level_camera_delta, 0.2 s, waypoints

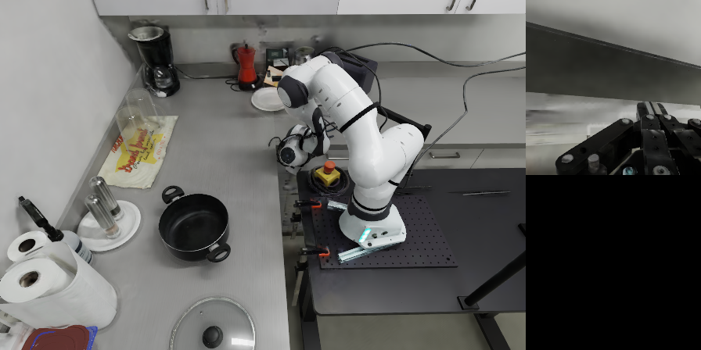R 246 1093 1149, 42 64 65, 87 -49 -8, 0. Camera 1000, 0 73 68, 100 0 0

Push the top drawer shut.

R500499506502499499501
